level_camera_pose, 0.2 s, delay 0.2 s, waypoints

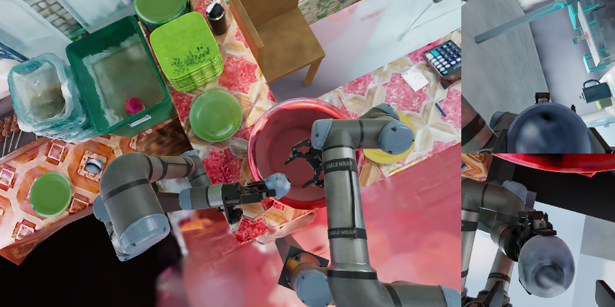R 109 863 64, -80 31 -51, 58 20 -79, 88. L 56 887 24, 98 -18 11, 13 93 34, 77. Camera 1382, -10 98 16, 100 10 0
R527716266420531449558520421088 L514722256598482511513593534077

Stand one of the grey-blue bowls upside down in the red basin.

R514720258419530449558521421088 L514722256598482511514593535038
